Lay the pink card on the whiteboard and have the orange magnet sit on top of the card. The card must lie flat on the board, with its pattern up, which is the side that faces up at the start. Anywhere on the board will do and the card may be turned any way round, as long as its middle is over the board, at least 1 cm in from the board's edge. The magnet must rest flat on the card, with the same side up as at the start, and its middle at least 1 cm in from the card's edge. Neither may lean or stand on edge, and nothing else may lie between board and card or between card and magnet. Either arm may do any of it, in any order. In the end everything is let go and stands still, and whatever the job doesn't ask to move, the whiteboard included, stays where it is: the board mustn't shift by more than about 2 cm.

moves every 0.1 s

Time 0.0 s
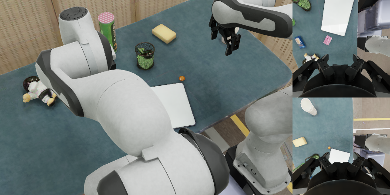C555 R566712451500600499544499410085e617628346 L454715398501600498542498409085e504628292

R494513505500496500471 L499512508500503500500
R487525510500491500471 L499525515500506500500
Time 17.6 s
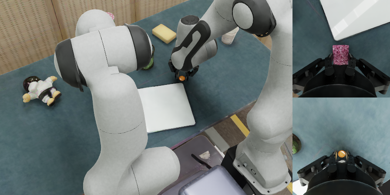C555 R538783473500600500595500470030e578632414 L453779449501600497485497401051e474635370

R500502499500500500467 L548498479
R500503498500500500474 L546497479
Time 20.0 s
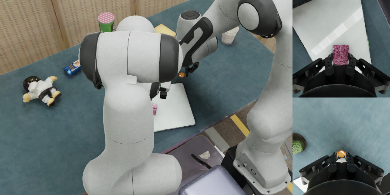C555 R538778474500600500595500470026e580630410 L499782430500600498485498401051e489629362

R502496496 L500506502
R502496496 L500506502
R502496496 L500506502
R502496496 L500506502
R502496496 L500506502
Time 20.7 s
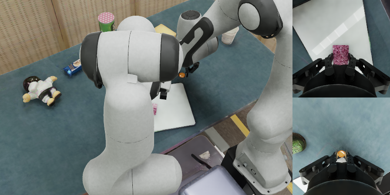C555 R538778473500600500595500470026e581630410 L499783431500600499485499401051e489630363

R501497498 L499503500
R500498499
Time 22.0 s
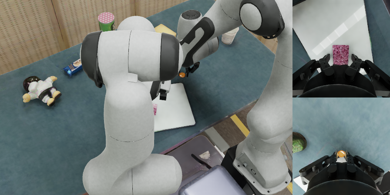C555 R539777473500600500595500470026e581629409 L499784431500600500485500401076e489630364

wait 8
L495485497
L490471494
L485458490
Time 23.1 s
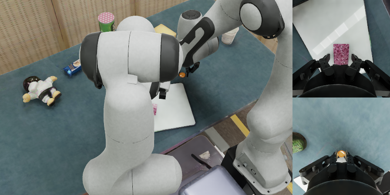C555 R539777473500600500595500470026e581629409 L497781431499600500486500401076e489629361

L487461488
L483462482
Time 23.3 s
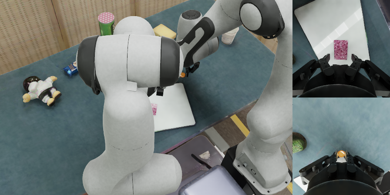C555 R539777473500600500595500470026e581629409 L494775431499600501486501401076e489626356

L479465476
L474466471
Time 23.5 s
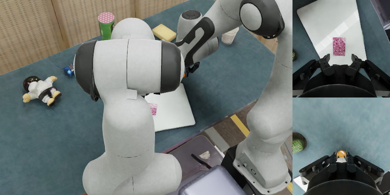C555 R539777473500600500595500470026e581629409 L491771429498600501486501401076e489624350

L478472474
R490500490 L475473473
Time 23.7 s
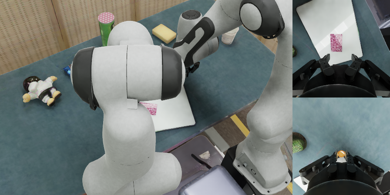C555 R539777473500600500595500470026e581629409 L487767426498600501486501401076e489622344

R481499479 L472474472
R472498470 L468474470
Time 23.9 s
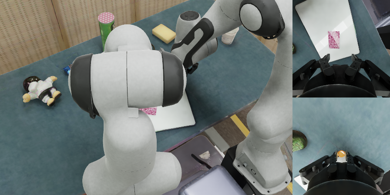C555 R536777470500600500595500470026e581629408 L483764423498600501486500401076e489621339

R475498472 L474478474
R475496471 L474477474
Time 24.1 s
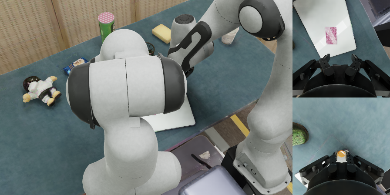C555 R531778466500600499595500470026e579629407 L478761420498600500486500401076e488621334

R476494470 L473477473
R474493468 L470475471
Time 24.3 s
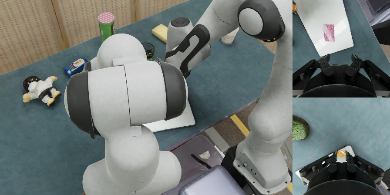C555 R528778463500600499595500470026e579629407 L475759418498600500486500401076e489620330

R479492473 L475479475
R478492472 L474478474
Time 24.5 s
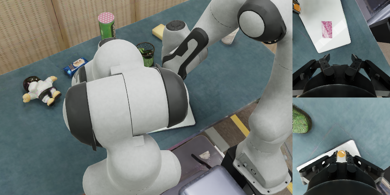C555 R523777457500600499595500470026e577629405 L468755414498600500486500401076e489620324

R477492471 L473478473
R474493468 L469476470
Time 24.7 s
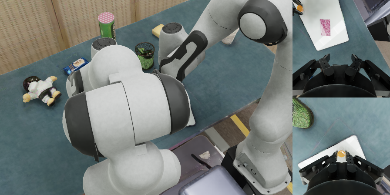C555 R520777453500600499595500470026e577629403 L464753411499600500487500401076e489620320

R479493473 L475480474
R478493472 L473479474
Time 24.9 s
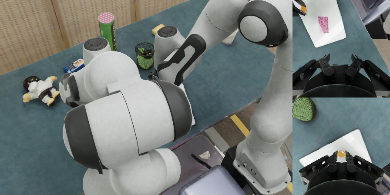C555 R515776449500600499595500470026e576628402 L460750408499600500487500401076e490621315

R477493471 L472478473
R475493468 L468476471
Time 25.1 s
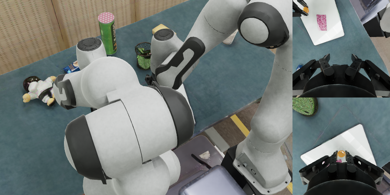C555 R512776445500600499595500470026e575628401 L455747406499600500487500401076e491621311

R479493474 L474480475
R478496475 L485486481
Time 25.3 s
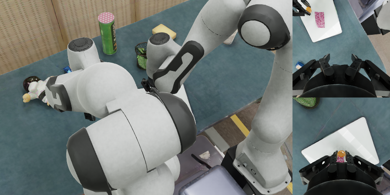C555 R508776440500600499595500470026e574628399 L451744403499600501487501401076e492622308

R479499478 L495493488
R479501480 L501497492499503499500
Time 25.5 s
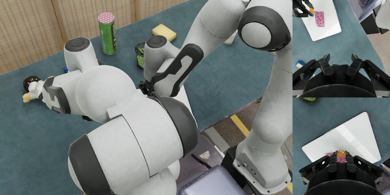C555 R507776437500600499595500470026e573628399 L450743402499600501487501401076e493622306

R480503482 L502499493499503499500
R481504485 L502500493499503499500
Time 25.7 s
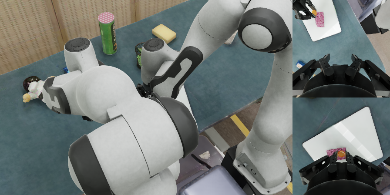C555 R504776433500600500595500470026e572628398 L450743402499600501487501401076e493622306

R484505490 L502499493
R488508495 L501499494
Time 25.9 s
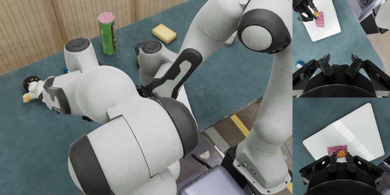C555 R502776432500600500595500470026e572628397 L450743402499600501487501401076e493622306

R490511498 L501499494
R492513500 L501499494
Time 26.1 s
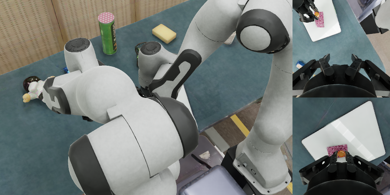C555 R502777431500600500595500470026e571629398 L450743402499600501486501401076e493622306

R491514500 L501499494
R490514501 L501499494
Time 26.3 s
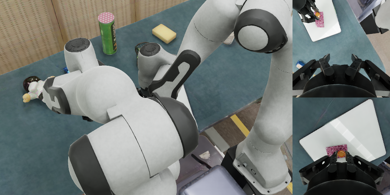C555 R502779430501600499595499470026e570630399 L450743401499600501486501401076e493622306

R489513501 L501499494
R490510502 L501499494
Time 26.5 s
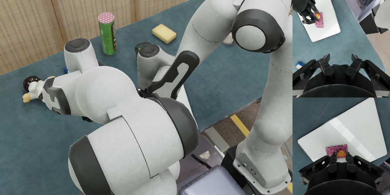C555 R502780430502600499595498470026e569630399 L450743401499600501485501401076e493622306

R490507503 L501498496
R491505503 L500499498
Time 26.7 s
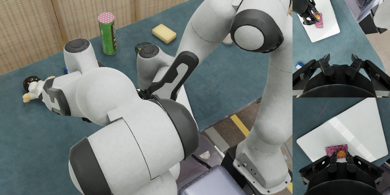C555 R502780430502600499595498470026e568631400 L450743400500600501485501401076e493622305

R491504504 L500499499
R491504504
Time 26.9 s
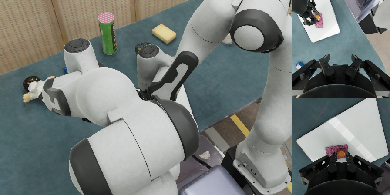C555 R502780430502600499595498470026e568631400 L450743400500600501485501401076e493623305

R491504503
R491504503
R492504503
R492504503
R492504504
R492504504
R492504504
R492504504
R492504504
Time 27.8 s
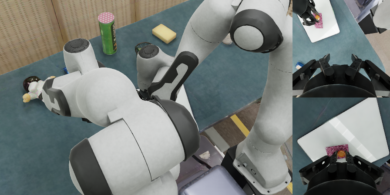C555 R501781430501600499595499470026e568631400 L450743400500600500484500401076e493623305

R493503503
R495503502
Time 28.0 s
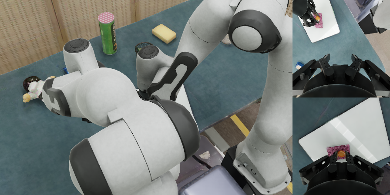C555 R500781431500600500595500470026e567631400 L450743400500600500484500401076e493623305

R497501501
R498501501
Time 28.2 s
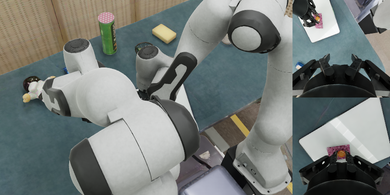C555 R500781431500600500595500470026e567631400 L450743400500600500484500401076e493623305

hold
hold
R499501500500500500526
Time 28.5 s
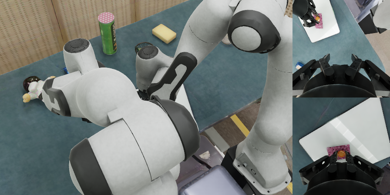C555 R500781431500600500595500470026e567631400 L450743400500600500484500401076e493623305

R499501500500500500526
R499501500500500500526
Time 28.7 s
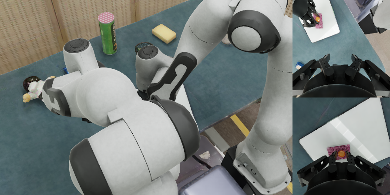C555 R500781431500600500595500470039e567632400 L450743400500600500484500401076e493623305

R500501500500500500518
R500500500500500500509
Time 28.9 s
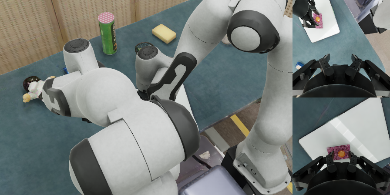C555 R500782431500600500595500470052e567632400 L450743400500600500484500401076e493623305

hold
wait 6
R500479500
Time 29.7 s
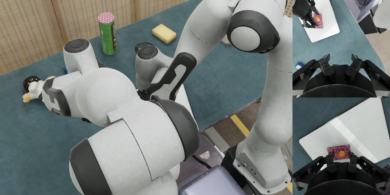C555 R500781431500600500595500470052e567632400 L450743400500600500484500401076e493623305

R500459500
R501440500
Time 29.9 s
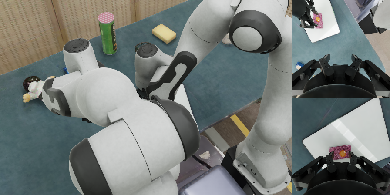C555 R498778432500600501595501470052e569630399 L450743400500600500484500401076e493623305

R504427497
R507441495
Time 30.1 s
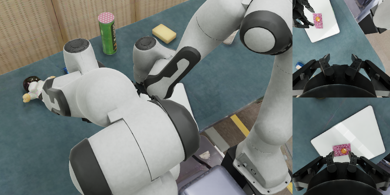C555 R497768432499600501595501469052e574627395 L450743400500600500484500401076e493623305

R509461494
R511482494
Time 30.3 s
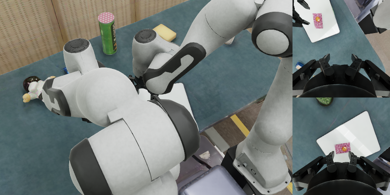C555 R496762432498600503595502469052e578625391 L450743400500600500484500401076e493623305

R513496493497498498500
R513501493497498498500
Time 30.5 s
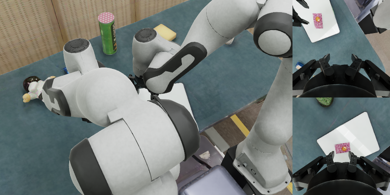C555 R497761432499600503595502469052e578625391 L450743400500600500484500401076e493623305

R512500493497499498500
R511499494497499499500
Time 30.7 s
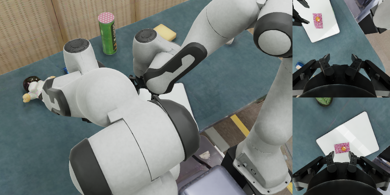C555 R497762432499600502595502469052e578625391 L450743400500600500484500401076e493623305

R510499494497499499500
R510499495497498499500
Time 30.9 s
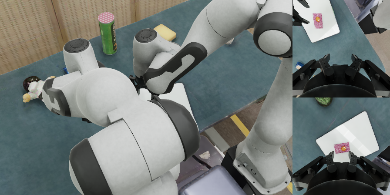C555 R497762432499600502595502468052e578625391 L450743400500600500484500401076e493623305

R510498495497498499500
R509498495497498499500
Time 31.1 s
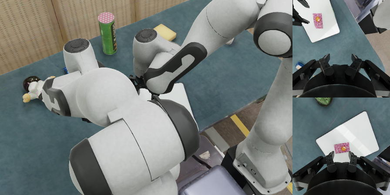C555 R497762432499600502595502469052e578625391 L450743400500600500484500401076e493623305

R509498495498498499500
R509498494498498499500
R509498494498498499500
R509498494498498499500
R509498495498498499500
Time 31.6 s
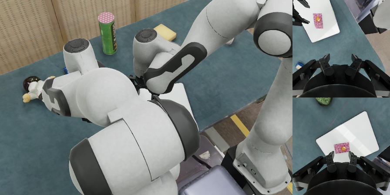C555 R497762432499600502595502469052e578625391 L450743400500600500485500401076e493623305

R509498495498498499500
R509498495
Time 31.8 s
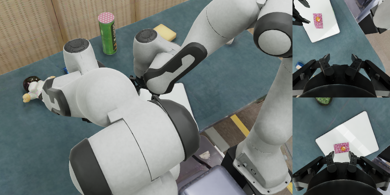C555 R498762432499600502595501469052e578625391 L450743400500600500485500401076e493623305

R508497496
R508497496
R507497496
R507497496
R507497496
R507497496
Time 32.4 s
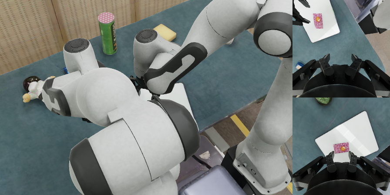C555 R498762432499600502595501469052e578625391 L450743400500600500484500401076e493623305

R507497496
R507496497
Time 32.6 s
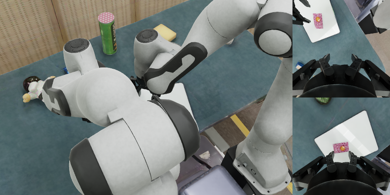C555 R499762431499600501595501470052e579625391 L450743400500600500484500401076e493623305

R505496498
R503497499
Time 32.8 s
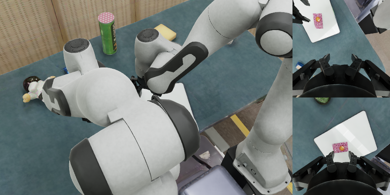C555 R499762431500600500595501470052e579624390 L450743400500600500484500401076e493623305

R502498499
R501499499
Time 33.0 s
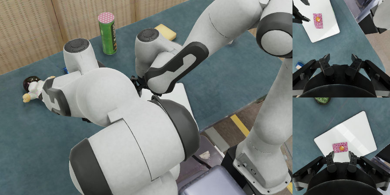C555 R499762431499600500595501470052e580624390 L450743400500600500484500401076e493623305

hold
hold
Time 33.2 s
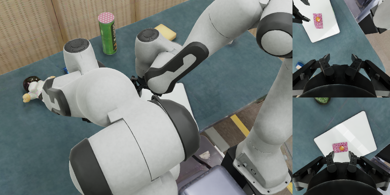C555 R499762431500600500595501470052e580624390 L450743400500600500484500401076e493623305

hold
hold
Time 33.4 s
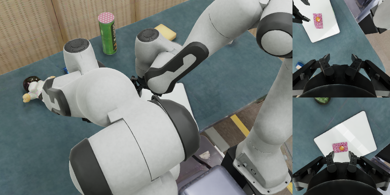C555 R499762431500600500595500470052e580624390 L450743400500600500484500401076e493623305

hold
hold
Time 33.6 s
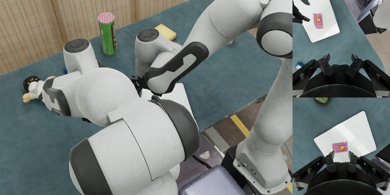C555 R500762431500600500595500470052e580624390 L450743400500600500484500401076e493623305

hold
hold
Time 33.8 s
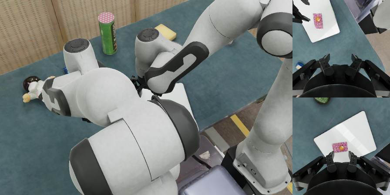C555 R500761431500600500595500470052e580624390 L450743400500600500484500401076e493623305

hold
hold
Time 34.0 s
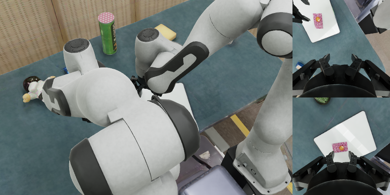C555 R500761431500600500595500470052e580624390 L450743400500600500484500401076e493623305

done
